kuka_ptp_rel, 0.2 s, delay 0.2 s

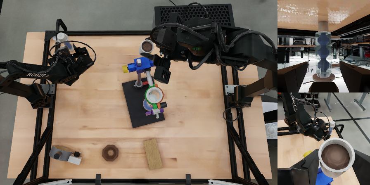R joints -5 94 117 -54 12 -2, 84 -24 434, 30 80 -51, 95 -27 15, 38. L joints 31 86 21 4 -68 -59, 248 346 91, 88 32 -34, -34 94 1, 57. Camera -160 -3 949, 21 1 -98, 0 -100 -1

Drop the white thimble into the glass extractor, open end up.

R: PTP_REL {A1 1.47, A2 -0.64, A3 -0.79, A4 -0.62, A5 0.20, A6 1.05}
R: GRIP(0.0)
L: GRIP(58.9)
